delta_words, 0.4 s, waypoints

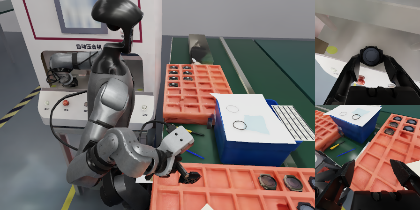R 75 425 370, 70 58 43, 49 5 -87, 80. L -459 542 1013, -11 72 68, 99 0 17, 51. Camera 606, 0 55 83, 100 0 0

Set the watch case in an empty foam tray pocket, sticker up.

R right 0 close 14 L up 6 close 25
